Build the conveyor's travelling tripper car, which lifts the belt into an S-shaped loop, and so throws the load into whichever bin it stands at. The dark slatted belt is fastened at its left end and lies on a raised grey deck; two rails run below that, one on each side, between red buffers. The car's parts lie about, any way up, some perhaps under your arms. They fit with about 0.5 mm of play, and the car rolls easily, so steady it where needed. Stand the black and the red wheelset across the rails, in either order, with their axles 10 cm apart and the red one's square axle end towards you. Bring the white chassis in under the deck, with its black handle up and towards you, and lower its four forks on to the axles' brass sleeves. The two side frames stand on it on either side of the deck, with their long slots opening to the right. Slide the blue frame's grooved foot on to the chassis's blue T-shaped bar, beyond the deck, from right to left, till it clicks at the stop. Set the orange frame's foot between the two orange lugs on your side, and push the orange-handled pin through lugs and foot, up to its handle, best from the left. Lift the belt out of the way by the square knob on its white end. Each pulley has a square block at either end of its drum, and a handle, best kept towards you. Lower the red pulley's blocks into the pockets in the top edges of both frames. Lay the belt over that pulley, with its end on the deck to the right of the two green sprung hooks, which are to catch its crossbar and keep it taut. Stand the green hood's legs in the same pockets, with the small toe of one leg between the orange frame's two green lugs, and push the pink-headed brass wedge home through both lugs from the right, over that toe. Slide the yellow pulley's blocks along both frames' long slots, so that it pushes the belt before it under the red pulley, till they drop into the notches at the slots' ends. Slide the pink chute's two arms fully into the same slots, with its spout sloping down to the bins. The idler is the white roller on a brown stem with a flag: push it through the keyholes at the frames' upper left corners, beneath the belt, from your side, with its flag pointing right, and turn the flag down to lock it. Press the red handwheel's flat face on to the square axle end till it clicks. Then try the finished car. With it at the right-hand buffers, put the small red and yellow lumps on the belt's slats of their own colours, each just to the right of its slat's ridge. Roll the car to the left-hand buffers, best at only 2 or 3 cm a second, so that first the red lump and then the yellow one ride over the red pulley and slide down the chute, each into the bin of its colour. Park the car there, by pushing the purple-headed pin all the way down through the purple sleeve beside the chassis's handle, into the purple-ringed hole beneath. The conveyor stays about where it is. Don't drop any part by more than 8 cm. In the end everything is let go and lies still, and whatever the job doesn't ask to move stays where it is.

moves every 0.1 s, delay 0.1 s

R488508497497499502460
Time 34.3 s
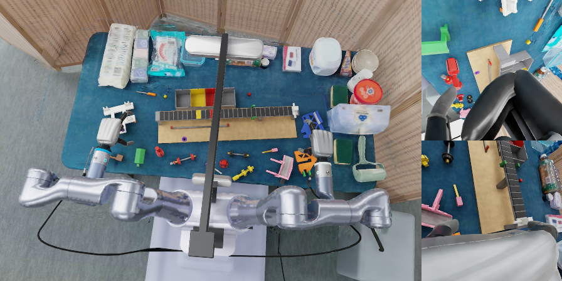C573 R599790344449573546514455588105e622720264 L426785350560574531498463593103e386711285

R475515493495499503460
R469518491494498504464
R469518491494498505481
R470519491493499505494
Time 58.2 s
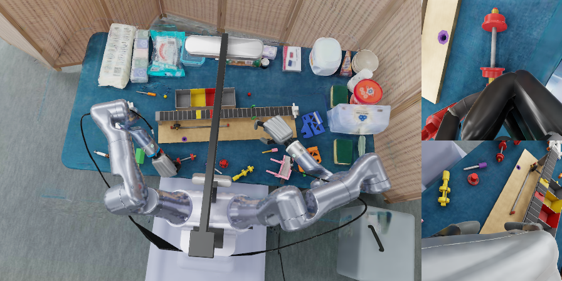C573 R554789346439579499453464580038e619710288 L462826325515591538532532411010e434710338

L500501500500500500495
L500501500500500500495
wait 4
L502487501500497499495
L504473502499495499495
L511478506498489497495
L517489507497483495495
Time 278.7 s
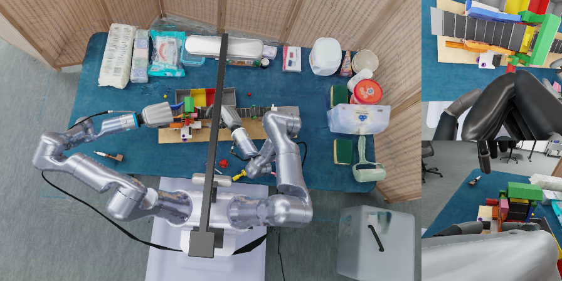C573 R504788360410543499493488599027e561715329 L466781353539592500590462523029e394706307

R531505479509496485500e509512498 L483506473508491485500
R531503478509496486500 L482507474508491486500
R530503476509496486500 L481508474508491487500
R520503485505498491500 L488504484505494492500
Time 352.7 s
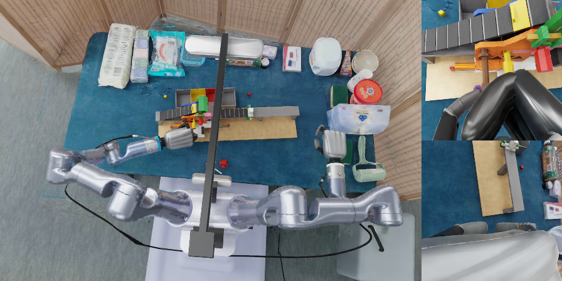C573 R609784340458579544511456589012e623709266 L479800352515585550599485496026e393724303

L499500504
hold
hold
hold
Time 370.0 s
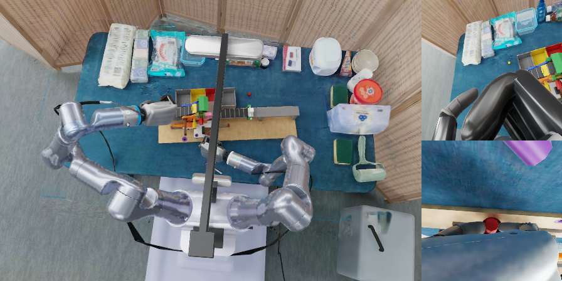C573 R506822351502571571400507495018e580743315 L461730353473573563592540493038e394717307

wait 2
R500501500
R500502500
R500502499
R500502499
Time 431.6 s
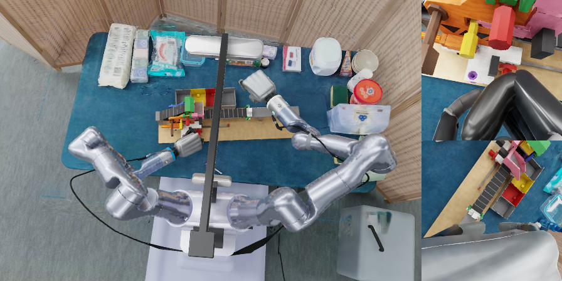C573 R541757375472596509439476576020e608683297 L484810346500590545596488526027e410731322

L509503489486493491500
L508503490486493492500
L509503490485493491500
L509503490486493491500
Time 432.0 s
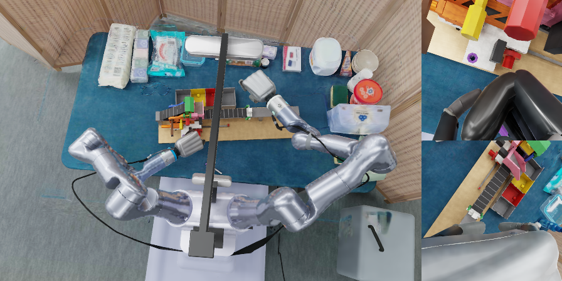C573 R541757375472596509439476576020e608683297 L486812343506596527591483538027e409732321

L507503490486493492500
L508503490486493491500
L508502491486493491500
L508503490486493491500
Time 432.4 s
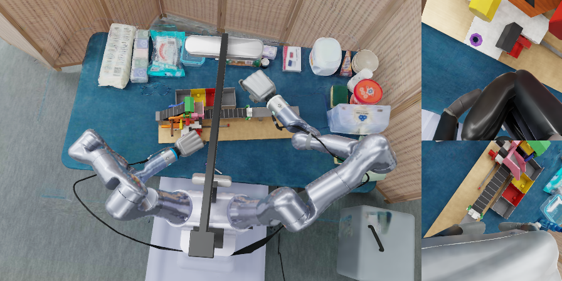C573 R541757375472596509439476576020e608683297 L488814339518598505583482554027e409733320

L508503490486493491500
L508504490486493492500
L508503491486493492500
L508503490486493491500
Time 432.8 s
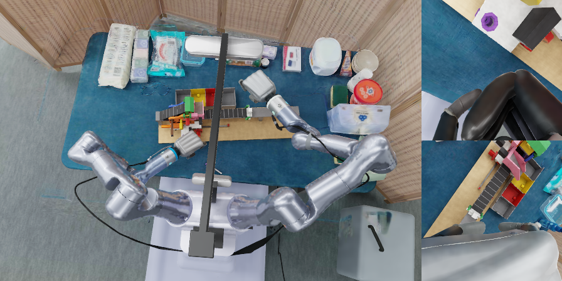C573 R541757375472596509439476576020e608683297 L490816336528595489575485565028e408733319

L508503490486493491500
L508504490486493492500
L508504490486493492500
L508505489486493491500
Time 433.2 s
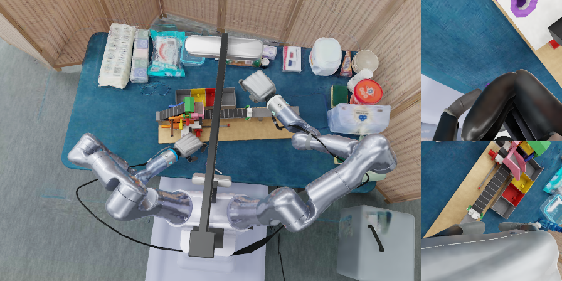C573 R541757375472596509439476576020e608683297 L492817332542587474565492576028e407735317

L508505489486493491500
L506503493492496495500
L506503496498499498500
L508504496499500498500
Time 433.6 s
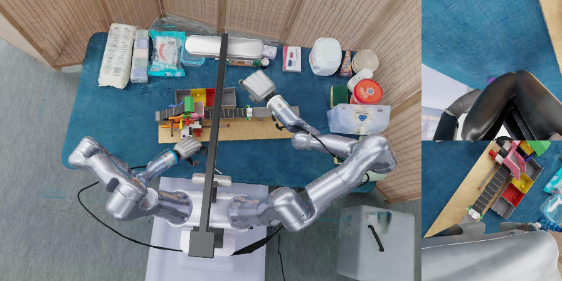C573 R541757375472596509439476576020e608683297 L494820328552578465558498582028e407737316

L508504495498500498500
L507504496498499499500
L507504496498499499500
L507503496498500498500
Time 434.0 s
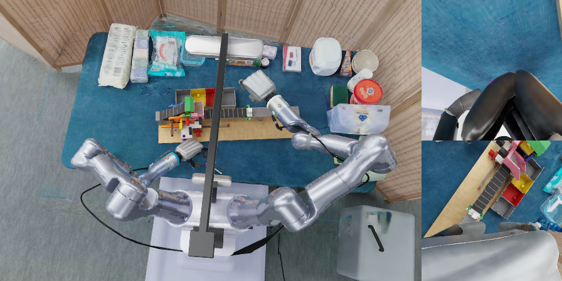C573 R541757375472596509439476576020e608683297 L496822327553577464557500582028e408739315

L506503496
L505502497
L504500498
L503499499
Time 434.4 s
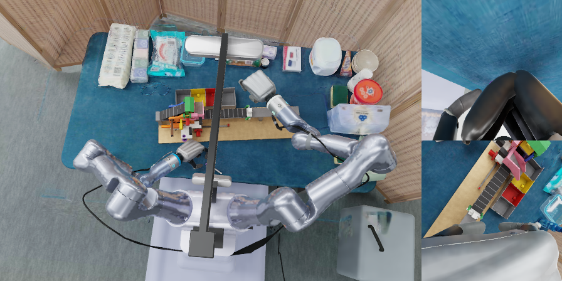C573 R541757375472596509439476576020e608683297 L497823326554575463556500583028e408741314

L503499499
L503499499
L503499499
L502499499
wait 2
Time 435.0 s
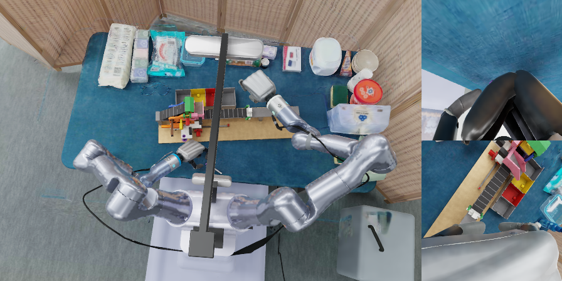C573 R541757375472596509439476576020e608683297 L497823326554575463556500583028e409741314

hold
L504503498
L506507497
L505507497
L503506498
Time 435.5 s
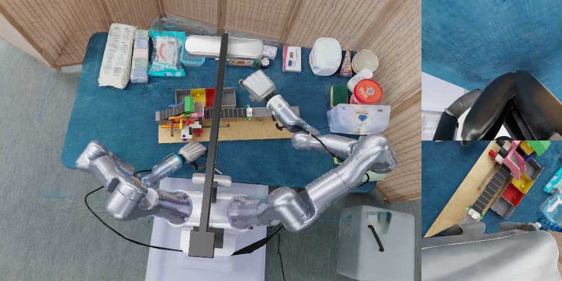C573 R541757375472596509439476576020e608683297 L499824325554575462557500582028e410743314

L503505498
L503505498
L502506498
L501504499
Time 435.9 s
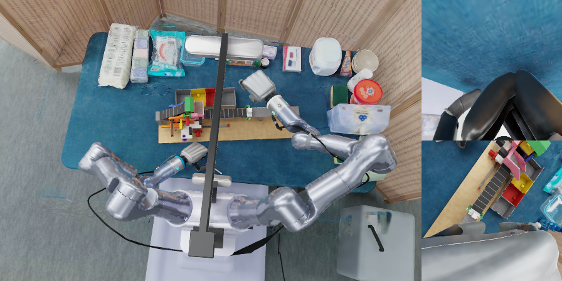C573 R541757375472596509439476576020e608683297 L501827324554575463557500582028e411746313

L500503499499499500488
L500503499499499500488
L500502499500499500476
L499501499500500500482
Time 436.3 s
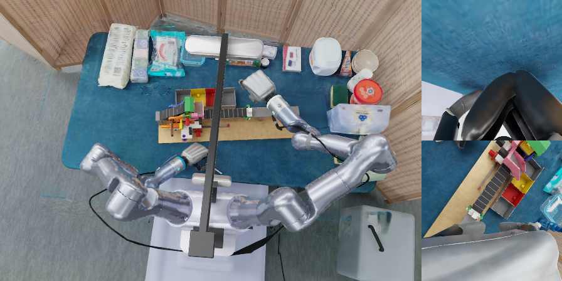C573 R541757375472596509439476576020e608683297 L502827323554575462557500582017e412747313

L499501500500500500490
L498501500500500500490
L499501499500500500490
hold
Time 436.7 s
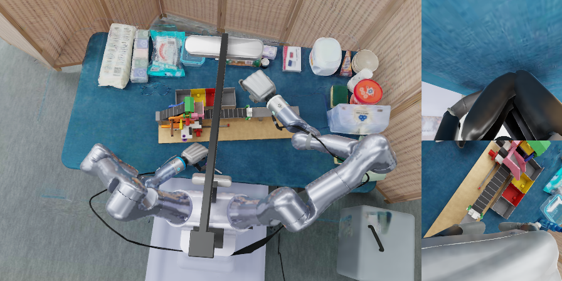C573 R541757375472596509439476576020e608683297 L502827323555575463557500582014e412747313

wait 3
L498486501501500501490
L497472503503501502490
L495469509508503505490
L493475513512505508490
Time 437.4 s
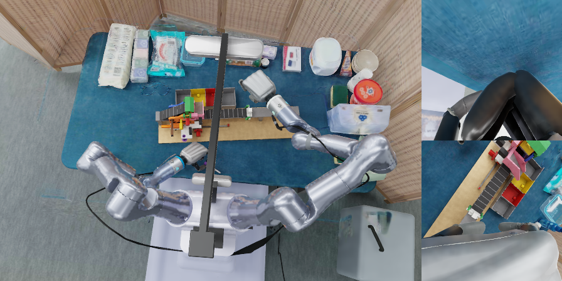C573 R541757375472596509439476576020e608683296 L499820324549580466559498581014e410742315

L492480514513506509490
L491482513514506510490
L491484513514506510490
L491485511514506509490
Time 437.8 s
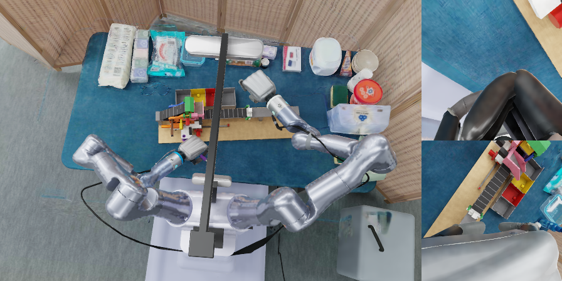C573 R541757375472596509439476576020e608683296 L496814329535591478566492575014e409737318

L491486512514506509490
L491486511514506510490
L492486511514506510490
L492486510513506510490
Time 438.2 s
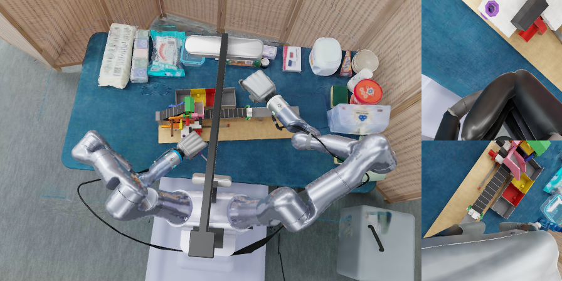C573 R541757375472596509439476576020e608683296 L491809334519598496574488566014e410734320

L496491506508503505490
L500496502
hold
hold
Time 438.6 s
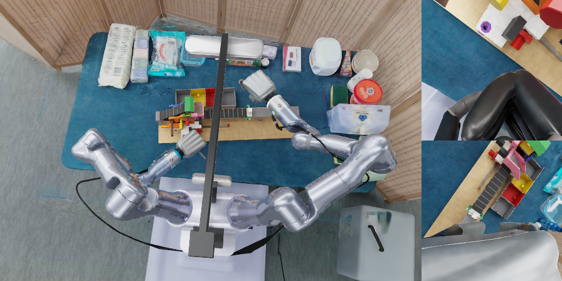C573 R541757375472596509439476576020e608683296 L489806336513599505577487562014e411733321

hold
L496494505506503505490
L491489510512506509490
L491486512513506510490
L490487512513506510490
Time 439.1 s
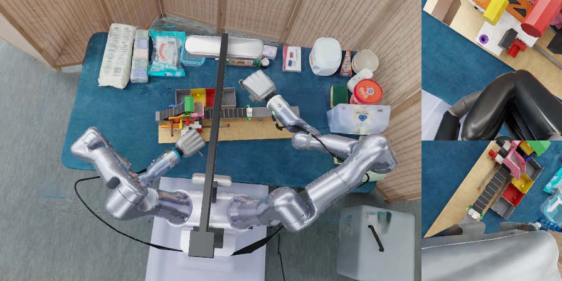C573 R541757375472596509439476576020e608683296 L487804339504599516582487556014e411732322

L491487511513506510490
L489487511513506511490
L491487511513506510490
L490487512514507510490
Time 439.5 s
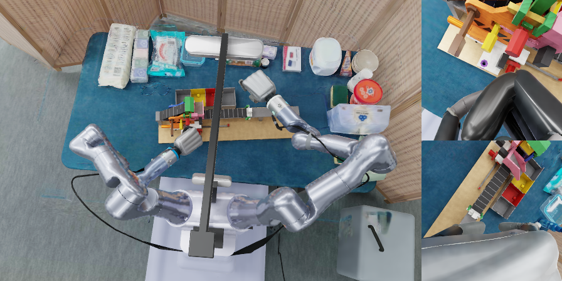C573 R541757375472596509439476576020e608683296 L483798344491593535588491547014e411729324

L490487511514507510490
L489488512513506511490
L490488512513506511490
L490488512514507510490
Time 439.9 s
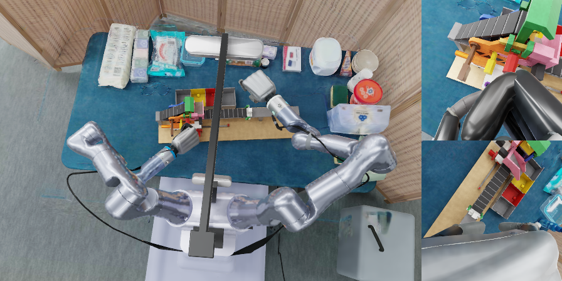C573 R541757375472596509439476576020e608683296 L478793349482582554593497536014e411726325

L493497508509504506490
L496505504503501503490
L499507501501501501490
L499508501501501501490
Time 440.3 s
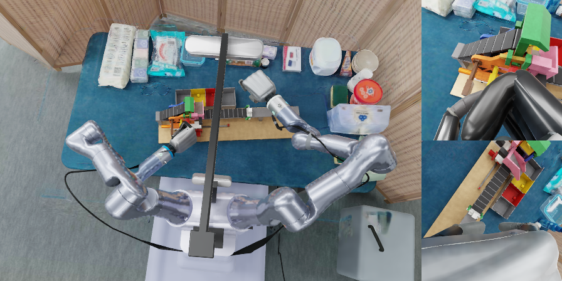C573 R541757375472596509439476576020e608683296 L476792352479574564595500532014e411725325

L499508500501501501490
L500508500501501501490
L500505500
L501502500
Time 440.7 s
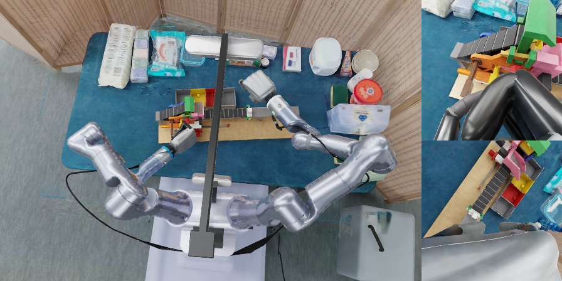C573 R541757375472596509439476576020e608683296 L475795352478572565595501531014e411727325

hold
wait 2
L501503500
L500506500
L500505500
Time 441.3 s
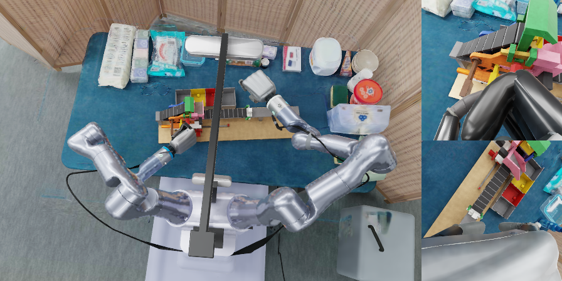C573 R541757375472596509439476576020e608683296 L475796352478573565595501530014e411727325

L500505500
L501506500
L501505500
L500502500
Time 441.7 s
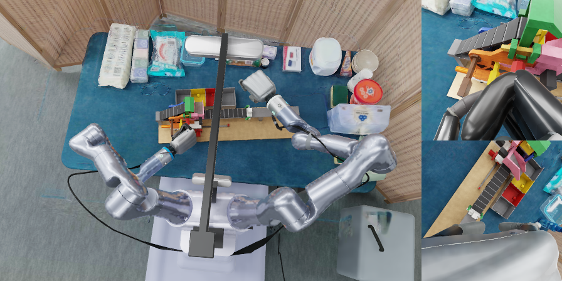C573 R541757375472596509439476576020e608683296 L475798353478572565595501530014e412729324

hold
hold
hold
L501505500
L500508500
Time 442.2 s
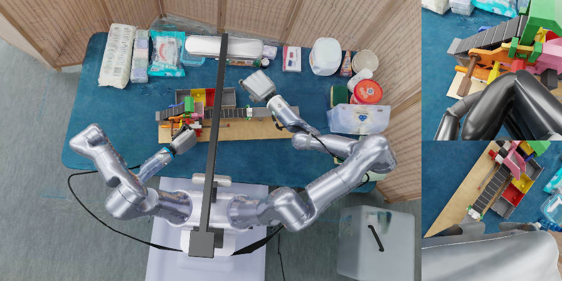C573 R541757375472596509439476576020e608683296 L475799353478573565595501530014e412730324

L500508500
L500507500
L501507499
L500507499
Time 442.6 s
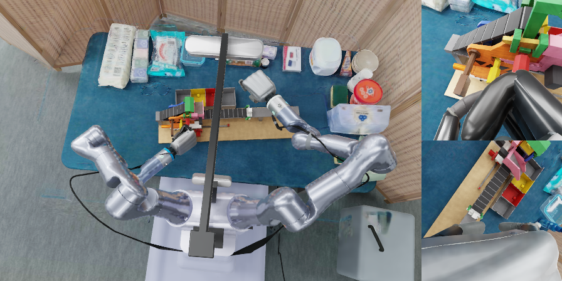C573 R541757375472596509439476576020e608683296 L475802353478572565595501530014e412732324

L500507500
L500504500
L500503500
L499503500
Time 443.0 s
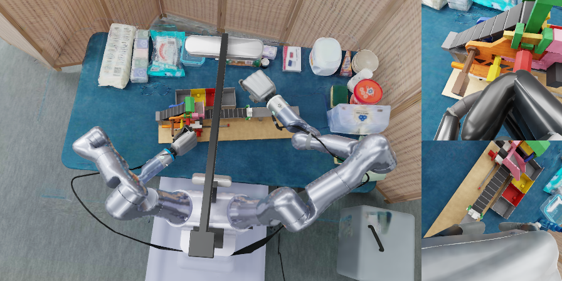C573 R541757375472596509439476576020e608683296 L476803353479572566595500530014e413733323

L498502499
L498502499
L498502499
L498502499
L498502499
L499502499
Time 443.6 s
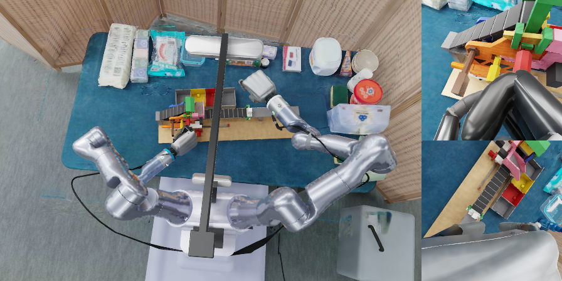C573 R541757375472596509439476576020e608683296 L476804353479572566595500530014e413733323

L499498499
L499494499
L501495500
L502497500
